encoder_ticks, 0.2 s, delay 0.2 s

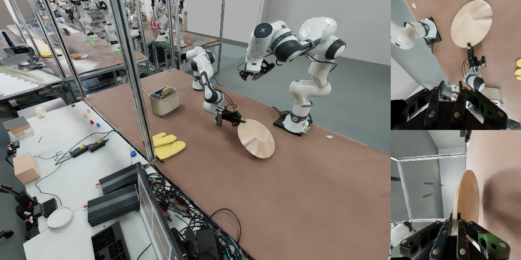R joints 42 67 24 -62 114 138 -59, 404 312 161, -6 100 -1, 0 -1 -100, 11. L joints 36 9 -55 -83 -24 69 -100, 433 294 500, -49 -37 -79, 87 -30 -40, 40. Camera 1385 832 925, -55 -56 -61, -71 70 0
2528,2811,2316,1340,3349,3622,1381,11,2456,2147,1428,1099,1777,2828,906,40

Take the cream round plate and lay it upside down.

2528,2814,2317,1344,3357,3625,1370,0,2457,2144,1431,1094,1775,2830,909,40
